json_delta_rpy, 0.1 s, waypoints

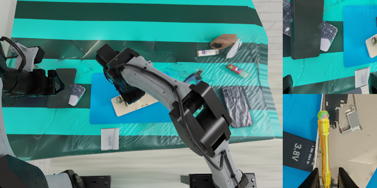R 307 62 29, 0 -1 -100, -84 -55 1, 23. L 288 295 169, 20 -27 -94, -3 -96 27, 88. Camera 53 27 814, 31 -1 -95, -2 -100 0

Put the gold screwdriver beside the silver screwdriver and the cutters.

{"right": {"position": {"x": 1.9, "y": 3.3, "z": -2.3}, "rotation": {"roll": 0.9, "pitch": -0.4, "yaw": 0.1}}, "left": {"position": {"x": -0.1, "y": -0.2, "z": -0.6}, "rotation": {"roll": 0.8, "pitch": 0.3, "yaw": -0.3}}}
